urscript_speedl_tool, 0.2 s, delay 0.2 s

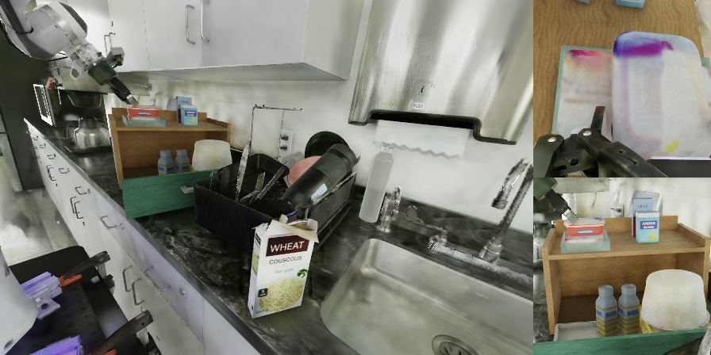R -506 51 874, 60 75 26, 57 -17 -81, 88. Camera 352, 3 32 95, 100 -9 0

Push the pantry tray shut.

speedl(in_tool([0.027, 0.178, -0.037, -0.15, -0.25, 0.58]), a=5)
rq_move(0)
